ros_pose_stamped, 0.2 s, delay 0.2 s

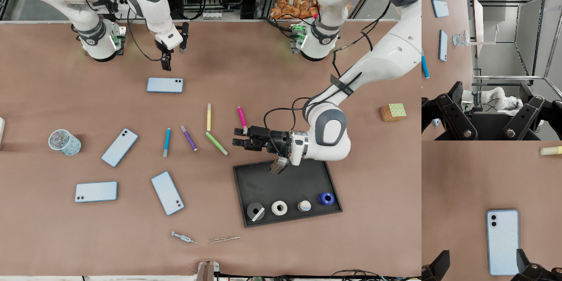R 172 -163 145, -2 -1 -100, 100 -4 -2, 85. L 569 91 289, -13 -99 0, 0 0 100, 84. Camera 861 30 1063, -34 -1 -94, -1 100 -1
right_pose: {position: {x: 0.1719, y: -0.1630, z: 0.1448}, orientation: {x: -0.721, y: -0.693, z: 0.011, w: 0.006}}
right_gripper: {position: 0.0850}
left_pose: {position: {x: 0.5689, y: 0.0910, z: 0.2889}, orientation: {x: 0.705, y: -0.046, z: -0.049, w: 0.706}}
left_gripper: {position: 0.0845}

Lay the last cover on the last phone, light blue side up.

finished: true
